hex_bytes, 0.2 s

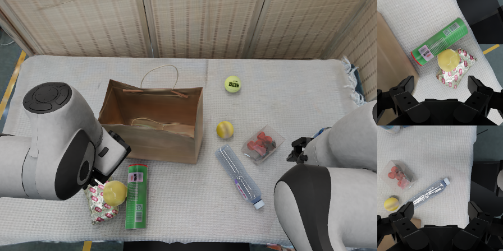R 247 596 119, -1 100 0, -4 0 -100, 85. L -210 664 160, -1 100 -9, -54 -8 -84, 85. Camera 906, 1 92 39, 100 -1 0

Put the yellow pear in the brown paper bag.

8008008008008008000067A2899A158467BC57A000
